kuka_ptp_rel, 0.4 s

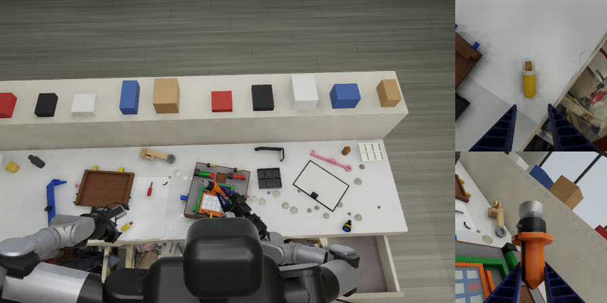R joints -22 -45 69 -101 100 37 3, 381 -15 156, 75 66 1, 50 -57 66, 26. L joints -56 97 -98 -105 -75 -22 -45, 265 398 54, 17 -24 -96, -81 -59 0, 39. Camera -1 -26 1341, 42 -2 -91, -4 -100 1

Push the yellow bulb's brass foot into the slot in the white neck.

R: GRIP(0.0)
L: PTP_REL {A1 0.15, A2 -1.33, A3 -0.33, A4 1.00, A5 -0.44, A6 0.58, A7 -0.50}
L: GRIP(38.8)
